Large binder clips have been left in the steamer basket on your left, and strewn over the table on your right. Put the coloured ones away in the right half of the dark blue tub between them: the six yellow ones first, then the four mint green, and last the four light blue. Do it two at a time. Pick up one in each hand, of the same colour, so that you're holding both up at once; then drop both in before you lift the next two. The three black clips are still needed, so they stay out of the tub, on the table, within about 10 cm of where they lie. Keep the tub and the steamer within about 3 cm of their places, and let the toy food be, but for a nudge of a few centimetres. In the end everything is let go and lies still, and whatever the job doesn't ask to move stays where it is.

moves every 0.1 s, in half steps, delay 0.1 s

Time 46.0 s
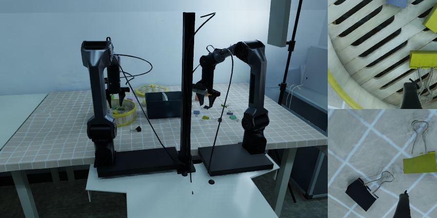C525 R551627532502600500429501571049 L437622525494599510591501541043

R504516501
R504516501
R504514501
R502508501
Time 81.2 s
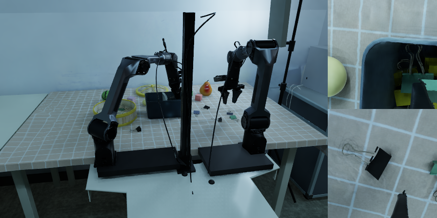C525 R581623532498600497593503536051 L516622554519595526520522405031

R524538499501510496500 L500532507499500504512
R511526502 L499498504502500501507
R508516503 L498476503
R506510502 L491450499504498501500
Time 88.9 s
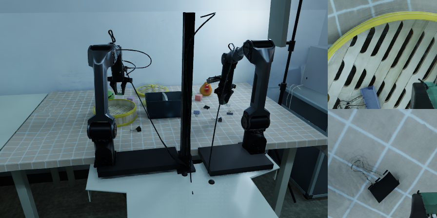C525 R573625537497600502579501562032 L439615550499599517599503490031

R491486496 L502494494
R492486497 L500494493
R494488498 L501494496
R496492499 L501496496
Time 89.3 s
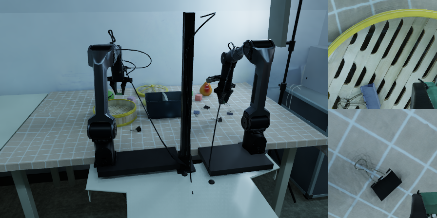C525 R573624537497600502578501563032 L439614549499599517599503490031

R497496498
hold
hold
hold
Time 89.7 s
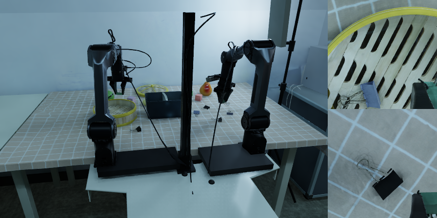C525 R572623537497600502578501562032 L439614549499599516599503490031

hold
L513498502500506500490
L525498502502514501490
L553496503503526502490
L573492505505538503490
L587490507507544504490
L588490508508544505490
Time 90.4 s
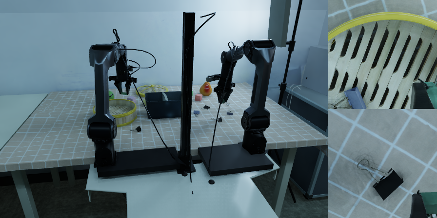C525 R572623537497600502578501562032 L448614548500599517597504477031

L588490512510544507490
L587486514512544508490
L587486517513544506490
L589488518513546506490
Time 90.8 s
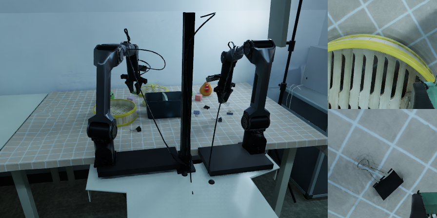C525 R572623537497600502578501562032 L462612548501598519589508455031

L589492518513546506490
L591498519512546508490
L591500519512544508490
L592500517512544508490
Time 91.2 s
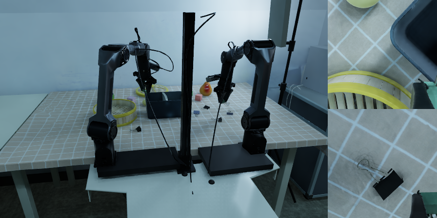C525 R572623537497600502578501562032 L476611549503597523575514435031

L590502516512544508490
L592502517512544508490
L593502515511544509490
L593502515512544510490
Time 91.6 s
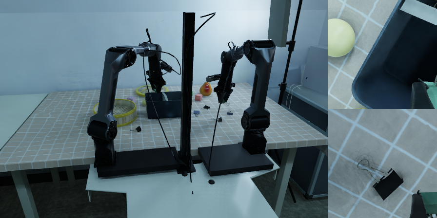C525 R572623537497600502578501562032 L492611550505596528554521419031

L591510512511544509490
L586518511510542511490
L569542512506532509490
L551562514506524506490
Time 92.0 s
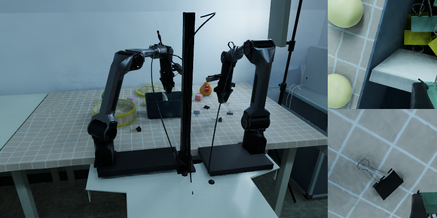C525 R572623537497600502578501562032 L504613551506595531536527411031

L531568515505514503490
L520568518504508501490
L513550513503506499514
L511532509503504499512
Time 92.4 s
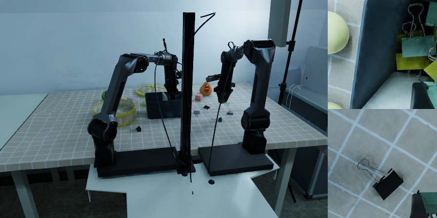C525 R572623537497600502578501562032 L508623552506595531529528409033

R488494504502502501490 L508498505503504499507
R477488506502506501490 L508474503
R455476514503512502490 L501448498
R441464521505516503490 L494426491
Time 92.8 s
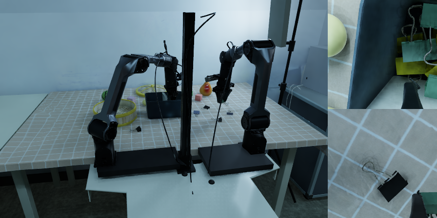C525 R569622537496600503580501560032 L508622552505595531529528408043

R431460524505518503490 L470430487500504500500
R427464524503520502490 L448444488497504501500
R425470523503522502490 L429470487
R424472524503522502490 L418492487492502502500
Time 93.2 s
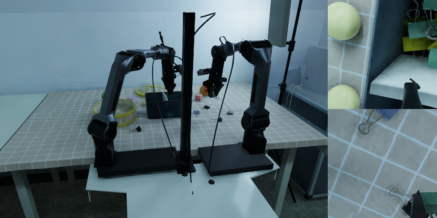C525 R558615540494600506585501553032 L503612550505595532527529408043

R426478526503522502490 L416502486492502502509
R425482527503522502490 L421502489493504500509
R426490528504522501490 L422500487496504499505
R424496529506522502490 L424498491496504499500
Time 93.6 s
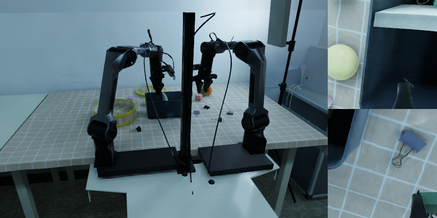C525 R544611544492599509591503542032 L487612547502596526526525407051

R424500529506522502490 L424498491496504499500
R424502529506522502490 L423498493496506499500
R423502531506522502490 L423498490496506499500
R423502531506524502490 L423500490496504499500
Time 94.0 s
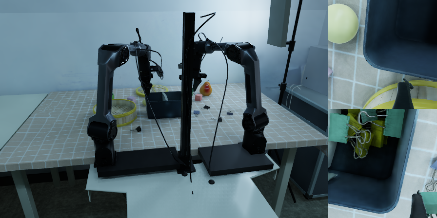C525 R530611547491599513595504531032 L473611546501597523524522406052

R424508529506524502490 L421500489496504499500
R425514530506522502490 L421502489494504498500
R439536527503518499490 L421504486493504500500
R453556524501514498490 L422508485493504500500
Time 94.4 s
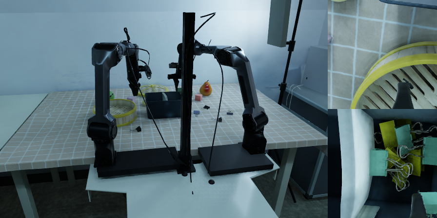C525 R515613551491598516598506518032 L457611544500598520523520405052

R475564520499508497490 L422510485493504500500
R488564518 L422512485493504500500
R494544520504502498514 L422514485493504500500
R496530517504500498511 L422516485493506500500
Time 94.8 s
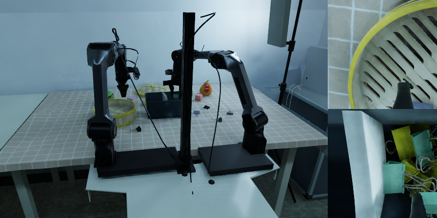C525 R512622552493599514599505514033 L444613542498598517522517404052

R498502513507500500506 L422518485491506499500
R499480509508500503500 L423520486491504499500
R504454508508502505500 L432532487488504500500
R513430506507504507500 L442544490487504498500
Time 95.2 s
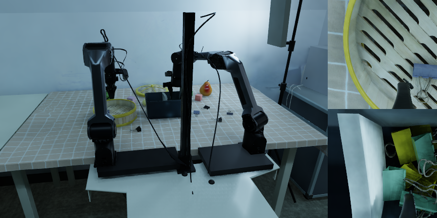C525 R512623552493599515599505514042 L430614540497599514521514403052

R536434504501514510500 L466548494486504496500
R557446501492524512500 L485544497488504497500
R575470502486534515500 L499530502493502496500
R584490500481538514500 L503518502
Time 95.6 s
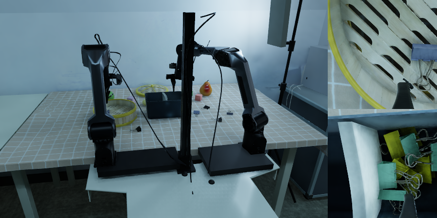C525 R519612552488598515599512503042 L423621538497600507520508402052

R585504498478538512515 L505510503
R582508499476538511515 L507510504
R579516497477536509507 L507510504
R577524496477536509500 L507510504
